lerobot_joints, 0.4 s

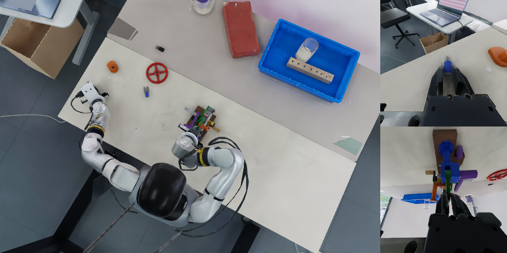R joints -120 -30 107 -38 -15 44 71, 265 -6 151, 61 -8 -79, 15 99 2, 7. L joints -15 62 -31 37 -95 -8 28, 269 483 14, 50 70 -51, 81 -59 0, 15. Camera 49 -72 1468, 16 7 -98, 40 -91 0
{"right_j1.pos": -119.8, "right_j2.pos": -30.0, "right_j3.pos": 107.1, "right_j4.pos": -38.1, "right_j5.pos": -14.8, "right_j6.pos": 44.2, "right_j7.pos": 71.4, "right_grip.pos": 8, "left_j1.pos": -14.6, "left_j2.pos": 62.0, "left_j3.pos": -31.3, "left_j4.pos": 36.5, "left_j5.pos": -95.1, "left_j6.pos": -8.0, "left_j7.pos": 28.0, "left_grip.pos": 18}

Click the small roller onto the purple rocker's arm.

{"right_j1.pos": -119.8, "right_j2.pos": -30.0, "right_j3.pos": 107.1, "right_j4.pos": -38.1, "right_j5.pos": -14.8, "right_j6.pos": 44.2, "right_j7.pos": 71.4, "right_grip.pos": 0, "left_j1.pos": -6.4, "left_j2.pos": 70.7, "left_j3.pos": -28.7, "left_j4.pos": 20.6, "left_j5.pos": -96.6, "left_j6.pos": -9.5, "left_j7.pos": 31.5, "left_grip.pos": 0}
